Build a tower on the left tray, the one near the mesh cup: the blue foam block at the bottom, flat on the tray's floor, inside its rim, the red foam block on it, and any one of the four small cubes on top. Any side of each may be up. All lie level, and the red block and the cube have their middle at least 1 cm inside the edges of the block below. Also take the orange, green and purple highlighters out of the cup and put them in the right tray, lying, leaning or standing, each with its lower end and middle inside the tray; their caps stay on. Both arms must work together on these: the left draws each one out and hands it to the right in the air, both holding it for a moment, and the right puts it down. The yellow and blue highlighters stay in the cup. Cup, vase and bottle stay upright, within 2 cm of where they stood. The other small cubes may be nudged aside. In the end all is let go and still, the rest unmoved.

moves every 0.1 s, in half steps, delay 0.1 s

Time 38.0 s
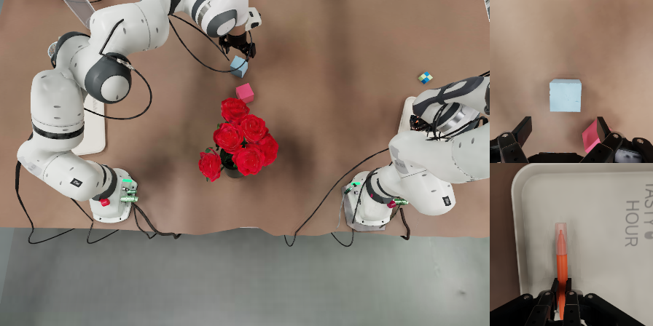C577 R684776351501600500594499465021e643614305 L494751424501600499590499456089e405649349

R503502504499500502508 L494506506
L494506506
L495506504
R497498496 L498504504
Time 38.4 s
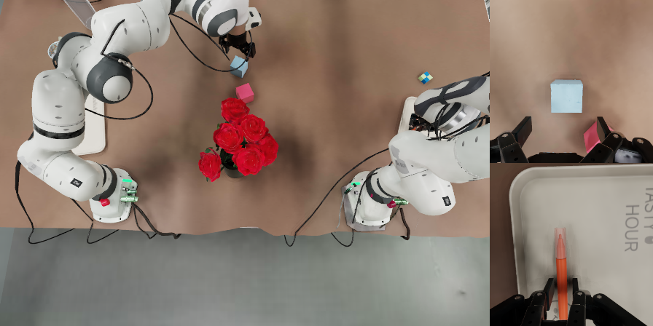C577 R684777352500600500594500465029e645615305 L493751425500600499590500456089e406650349

R497496496
R497496496
R497496496
R497496496
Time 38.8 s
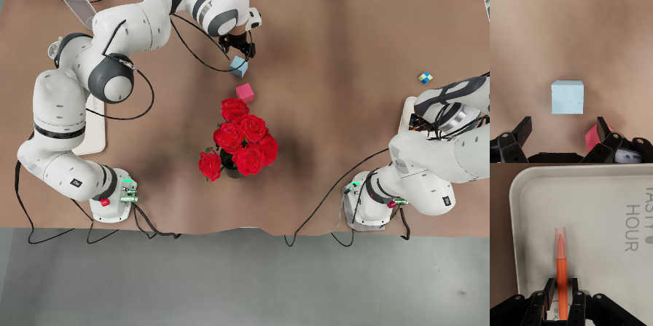C577 R684777352500600500594500465029e645615305 L493751425500600499589500455089e406650350

R499496497
R499496497
R501496498
R500496500
R500496500
hold
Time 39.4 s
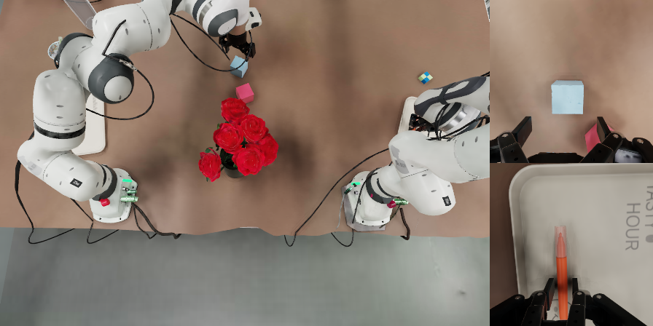C577 R684777351500600500594500465029e645614305 L493751426500600499589500455089e406650350

hold
hold
hold
hold
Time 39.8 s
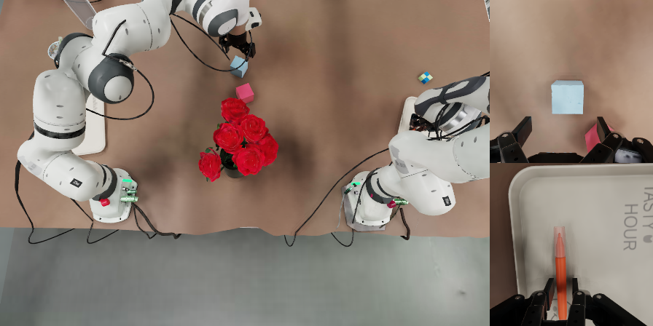C577 R684776351500600500594500465029e643614305 L493751426500600499589500455089e406651350

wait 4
R499478497 L501518503
R499456497 L503538506500502500500
R492428502502496501521 L506566510
R486408506504490500521 L511588513
R486418506505488498518 L517576516
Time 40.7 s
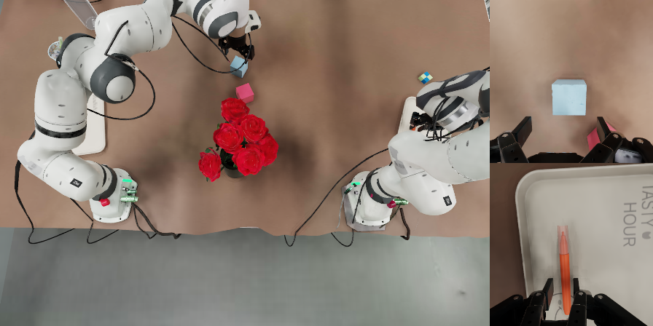C577 R682770352497600499593502464042e635613303 L492758425498600498589501455089e407653351

R465430511507482499508 L518568517505502496500
R446446512510478503500 L519556515506502494500
R433458514511474506500 L518546514506502494500
R424464519511472508500 L516540513505500496500
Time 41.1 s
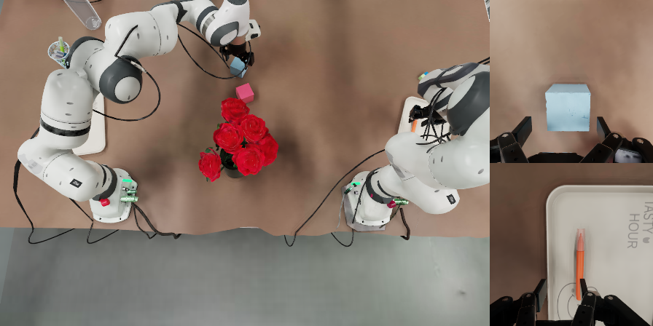C577 R675761355497600502596504472050e619612296 L492768426498600498589501454089e409658353

R421466521513470509500 L514538512505500496500
R417468524515468510500 L516538513505500496500
R439474517511474508500 L516530513505500496500
R438474519511476508500 L516520513503500495500
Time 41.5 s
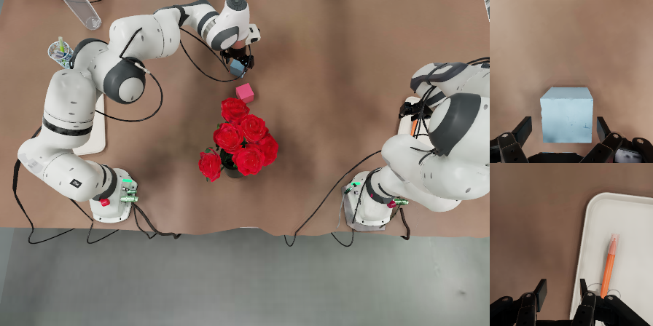C577 R662757359492600505598509485050e611613289 L492773426497600498589501454089e409660353

R434474521513474509500 L516510513503500495500
R424472527515472510500 L516504513505500496500
R440478520513476509500 L515502510505500496500
R437476521513476509500 L513502509505500496460
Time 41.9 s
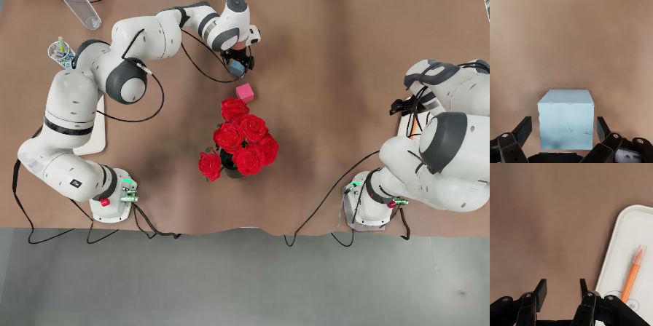C577 R651754362487599507599513497050e607614282 L493773426498600498589501454089e410661354

R433476523515474510500 L510504507503500495460
R424472527516472513500 L506504506502500496460
R443478522513478509500 L503504504501500498460
R440478523513476509500 L500500500500500500460
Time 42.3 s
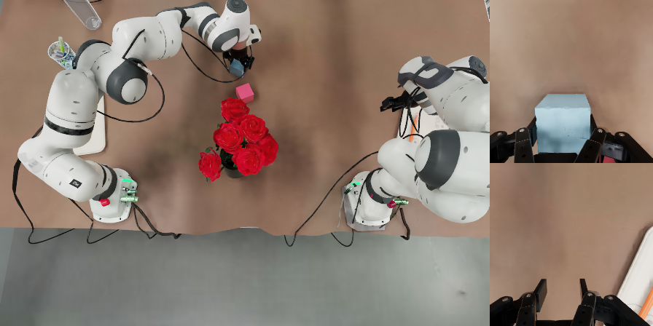C577 R640750365481598510598518509050e606615276 L494774427500600500589500454055e410662354

R436476527515474510500 L500498500500500500460
R425474530514472512500 L500498500500500500460
R419470534516470513500 L500498500500500500460
R414468538516470513500 L500498500500500500460
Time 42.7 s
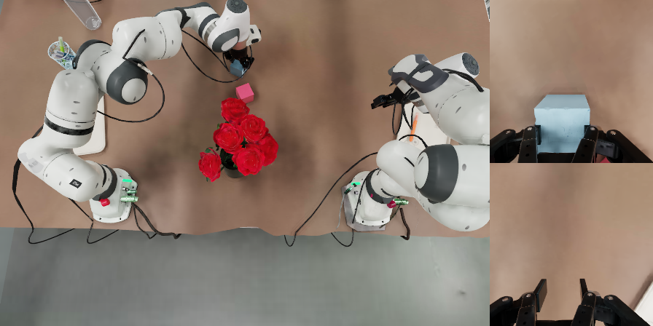C577 R630748368477597511595521521050e606616271 L494774427500600500589500454052e410662354

R417468540516472513500
R417468542515470515500
R416468543515470515500
R421470542515472515500
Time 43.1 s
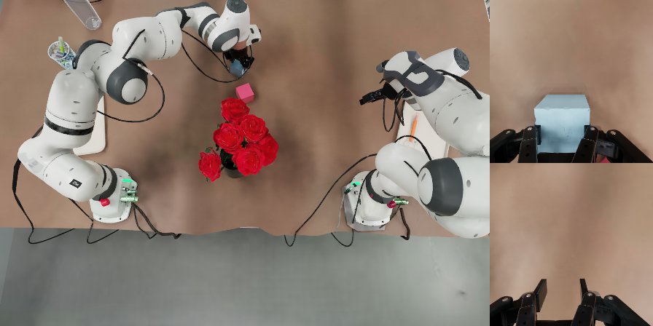C577 R617743371470595513590524536050e607617267 L494774427500600500589500454052e410662354

R419472545514472512500 L498482499
R416474543514472512500 L498464499
R423480543511474513500 L499456497
R420482543511472513500 L489432492
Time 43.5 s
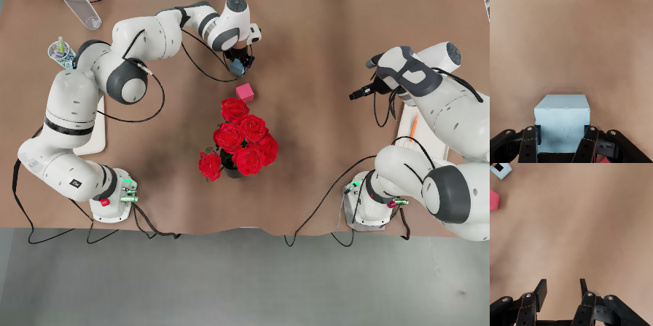C577 R604739375464592514584525548050e609616266 L495772429501600501589500454052e410661354

R422484544511472513500 L479412484
R426486545511474513500 L471408478
R421486546511474513500 L445416464494500503490
R415486550511472513500 L421430453492500502490
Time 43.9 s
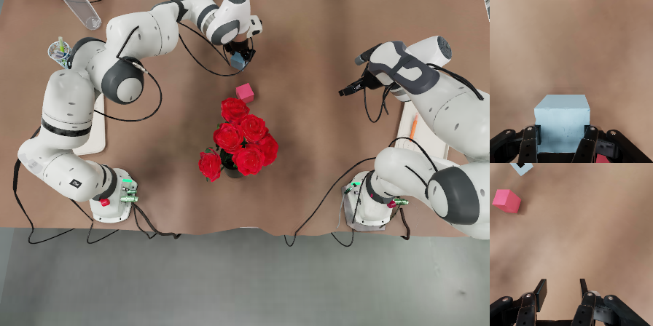C577 R593736378459590514576526559050e611616267 L495761430501600504589501454052e408656352

R428490545510476512500 L418452449492500502490
R434490547510478512500 L404470442490500502490
R439492547510480512500 L400482437491500500490
R438492548510480512500 L395488433492500498490
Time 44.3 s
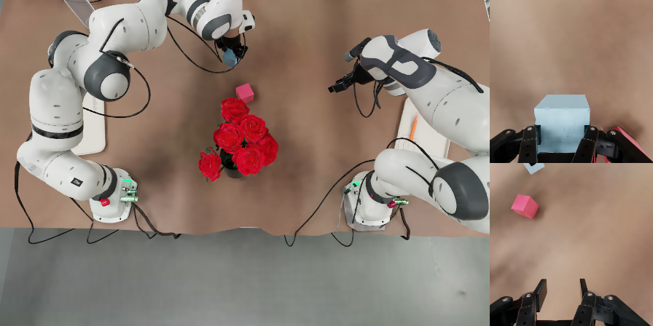C577 R582733381454588512568526569050e613614271 L484756428499600503589502454052e402647349

R452498543509484509500 L414490440493498496490
R452498543509484509500 L412488439495498497490
R451498544510484507500 L409488438
R445496548511482508500 L402488434
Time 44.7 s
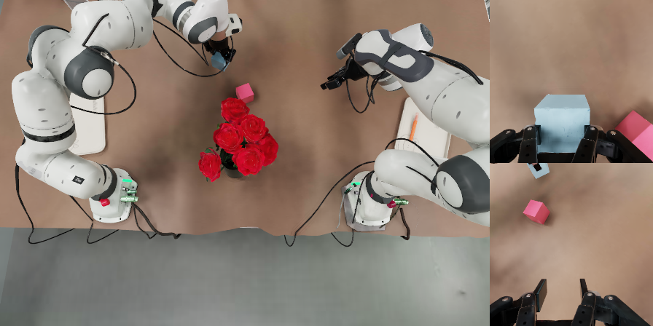C577 R575731383451587510561526575050e614613275 L472756424498600502589502454052e396639346

R455498546510486507500 L417488440
R454500548511486508500 L412486439
R453500550511486508500 L410486439
R448500551511486508500 L402486437
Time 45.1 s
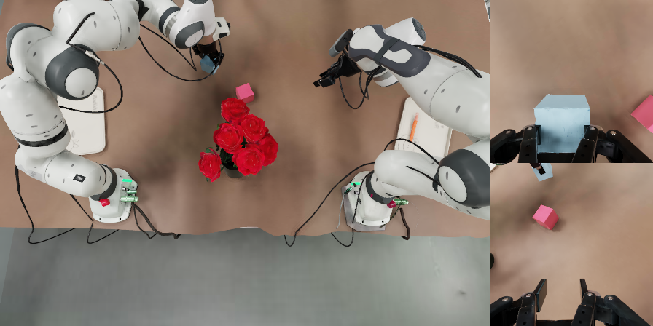C577 R567729385448585508554525580050e614613278 L461756420498600501589502454052e390632342

R458502548510490507500 L419486443
R458502548510490507500 L415486443
R457502550511488508500 L414486440
R452502551513486509500 L404486437
